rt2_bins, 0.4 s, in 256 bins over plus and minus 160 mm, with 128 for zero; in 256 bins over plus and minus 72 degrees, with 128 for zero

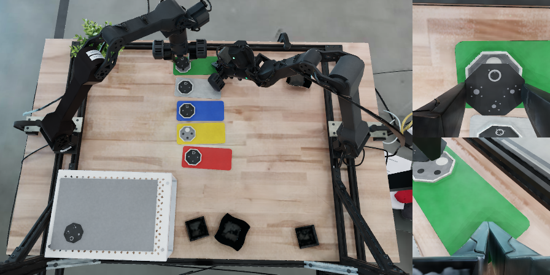R 299 -31 12, 46 65 -61, 82 -57 0, 0. L 300 87 38, 0 0 -100, 4 -100 0, 47. Camera -216 -15 938, 25 1 -97, 2 -100 -1

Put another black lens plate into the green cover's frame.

0 127 127 127 126 129 128 255 128 127 115 128 128 128 119
